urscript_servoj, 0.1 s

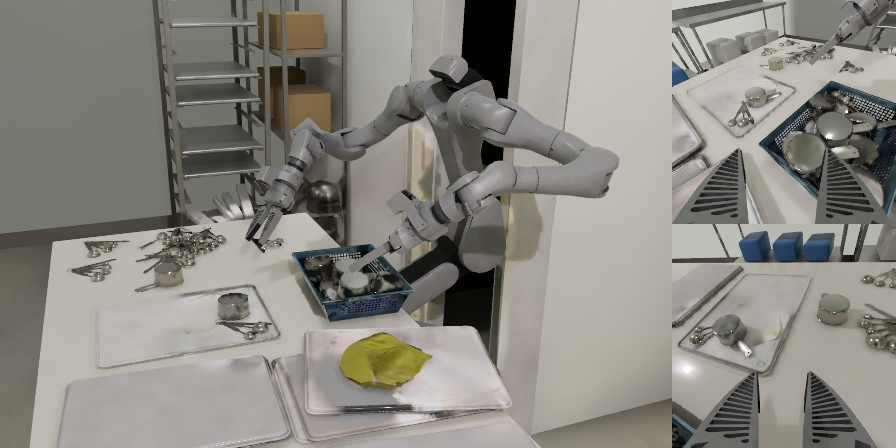R joints -48 -49 -23 -122 103 -58 -50, 567 -102 123, 60 34 -72, 34 -93 -15, 63. L joints 134 56 -61 -130 -42 30 -50, 386 303 184, 52 -56 -64, -77 -63 -8, 104. Camera 969 1687 830, -32 -88 -34, -94 34 0
servoj([-0.8460, -0.8467, -0.3964, -2.1326, 1.7975, -1.0175, -0.8656]) # right
rq_move(122) # right
servoj([2.3349, 0.9758, -1.0646, -2.2688, -0.7331, 0.5183, -0.8729]) # left
rq_move(33) # left

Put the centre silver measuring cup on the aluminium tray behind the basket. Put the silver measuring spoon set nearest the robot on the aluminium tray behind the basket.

servoj([-0.9177, -0.9370, -0.3564, -2.1920, 1.8198, -0.9740, -0.8511]) # right
rq_move(121) # right
servoj([2.3354, 1.0179, -1.0625, -2.2715, -0.7289, 0.5210, -0.8855]) # left
rq_move(30) # left
